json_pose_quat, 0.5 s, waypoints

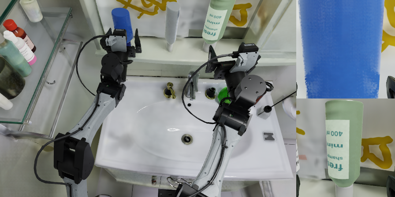R 375 -375 475, 98 -5 18, -5 -100 0, 98. L 574 -62 421, 94 -23 26, -24 -97 0, 98. Camera -33 -81 940, 50 -5 -86, -15 -99 -4
{"right": {"position": [0.375, -0.375, 0.475], "rotation": [0.021, 0.640, -0.018, 0.768], "gripper": 0.098}, "left": {"position": [0.574, -0.062, 0.421], "rotation": [0.095, 0.606, -0.070, 0.787], "gripper": 0.098}}

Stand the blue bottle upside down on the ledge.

{"right": {"position": [0.374, -0.375, 0.474], "rotation": [0.023, 0.642, -0.017, 0.766]}, "left": {"position": [0.506, -0.041, 0.431], "rotation": [0.096, 0.600, -0.068, 0.792]}}
